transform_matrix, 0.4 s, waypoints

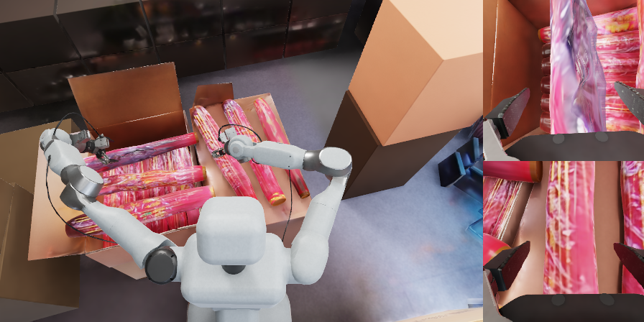R 577 73 855, 47 26 -84, 48 -88 0, 100. L 566 596 852, 36 -37 -86, -91 -32 -25, 100. Camera -170 -32 2023, 51 1 -86, 1 -100 -1
right matrix: 0.740 0.482 0.470 0.577 0.408 -0.876 0.257 0.073 0.536 0.001 -0.844 0.855; gripper: 0.100
left matrix: 0.186 -0.912 0.365 0.566 -0.871 -0.325 -0.368 0.596 0.455 -0.249 -0.855 0.852; gripper: 0.100

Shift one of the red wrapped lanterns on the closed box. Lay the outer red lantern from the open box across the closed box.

right matrix: 0.743 0.480 0.466 0.619 0.408 -0.877 0.254 0.094 0.531 0.002 -0.847 0.776
left matrix: 0.190 -0.915 0.355 0.591 -0.869 -0.325 -0.373 0.564 0.456 -0.238 -0.857 0.774
